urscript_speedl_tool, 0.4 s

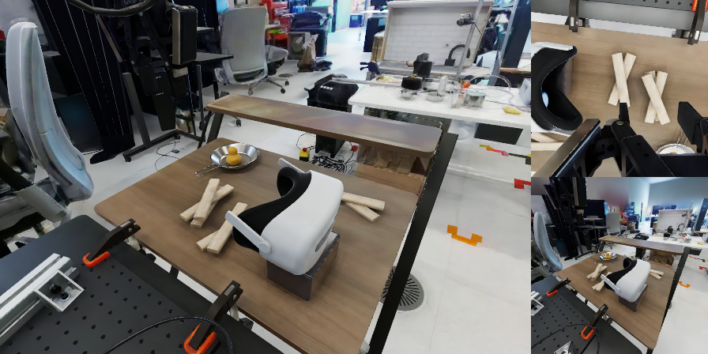R -143 103 385, 2 100 -2, -88 3 47, 47. Camera 404, -2 55 84, 100 4 0

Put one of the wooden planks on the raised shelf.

speedl(in_tool([-0.133, 0.054, 0.216, -0.02, -0.03, -0.49]), a=5)
rq_move(113)
